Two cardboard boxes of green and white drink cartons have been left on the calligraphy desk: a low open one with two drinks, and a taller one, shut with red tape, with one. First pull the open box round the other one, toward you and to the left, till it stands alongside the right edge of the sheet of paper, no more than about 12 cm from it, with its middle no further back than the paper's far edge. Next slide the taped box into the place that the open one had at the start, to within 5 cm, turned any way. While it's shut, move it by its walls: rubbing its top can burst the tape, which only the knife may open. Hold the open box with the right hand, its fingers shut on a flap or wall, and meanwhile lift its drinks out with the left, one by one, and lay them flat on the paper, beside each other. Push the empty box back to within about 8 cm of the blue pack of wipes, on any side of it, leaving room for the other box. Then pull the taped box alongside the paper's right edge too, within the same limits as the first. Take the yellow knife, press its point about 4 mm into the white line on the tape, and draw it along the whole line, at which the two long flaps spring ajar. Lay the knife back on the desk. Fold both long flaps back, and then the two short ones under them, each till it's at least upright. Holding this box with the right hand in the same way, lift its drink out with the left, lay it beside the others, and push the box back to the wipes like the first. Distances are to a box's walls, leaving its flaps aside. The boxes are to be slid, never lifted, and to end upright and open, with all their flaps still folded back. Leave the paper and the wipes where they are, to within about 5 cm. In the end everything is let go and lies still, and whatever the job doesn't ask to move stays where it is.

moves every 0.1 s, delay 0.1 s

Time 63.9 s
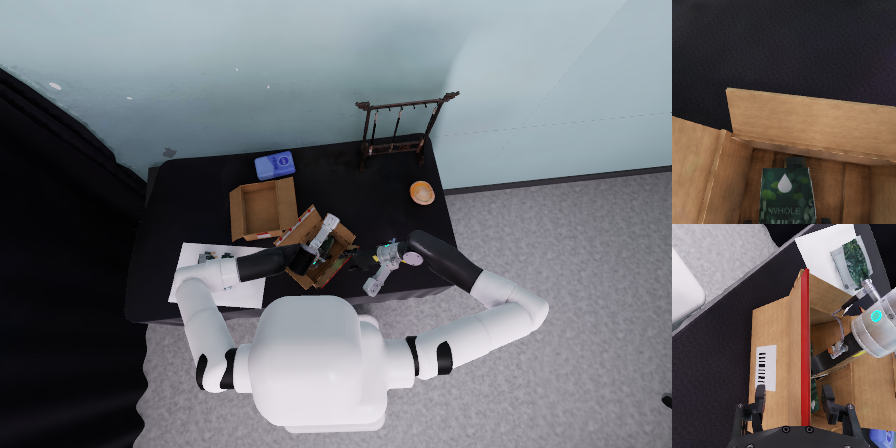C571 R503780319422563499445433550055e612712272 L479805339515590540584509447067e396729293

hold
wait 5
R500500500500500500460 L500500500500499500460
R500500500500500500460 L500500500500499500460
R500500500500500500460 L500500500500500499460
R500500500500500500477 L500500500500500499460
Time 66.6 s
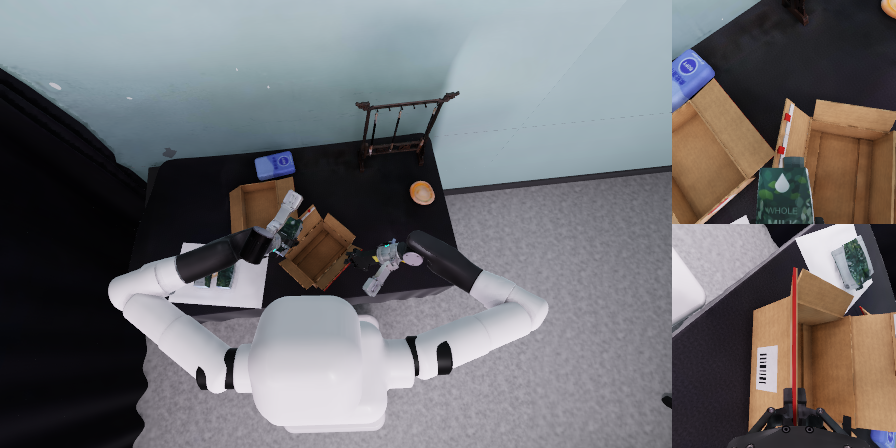C571 R503780318422563499445433550004e612712272 L448758337513591540587508452054e371700276

L431500504501491500490
L440517494501488500490
L449532485501485500490
L462547473499484499490
L469553470498483500490
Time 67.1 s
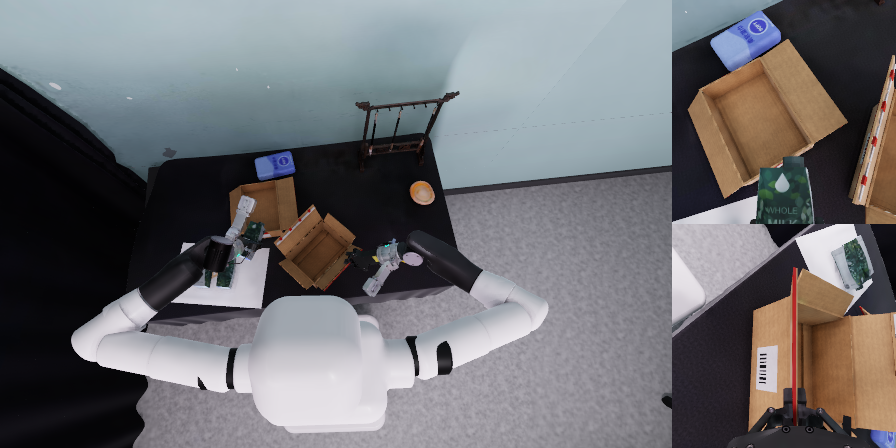C571 R503780318422563499445433550004e612712272 L419769333503589545596510474054e362698253

L477554468497485500490
L480551471499487500490
L487547474499492500490
L493544476498496499490
L498538482
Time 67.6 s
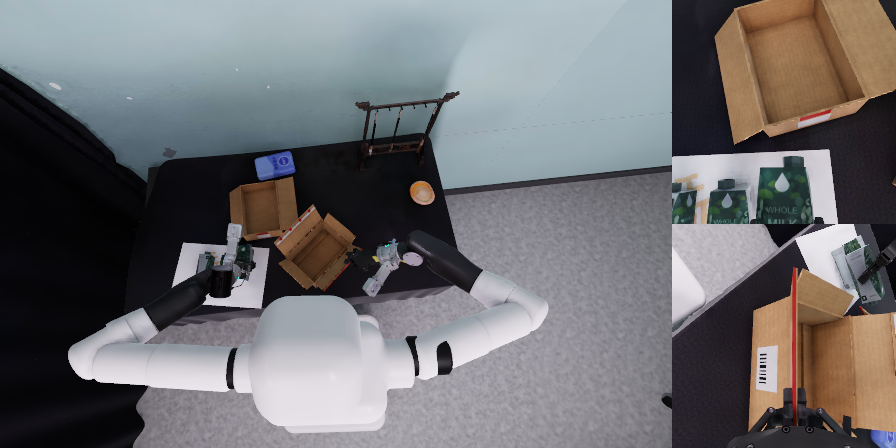C571 R503780318422563499445433550004e612712272 L411794320495590543599509493054e361700246

L500534484
L502526490
L501519495
L501509500
L501503501
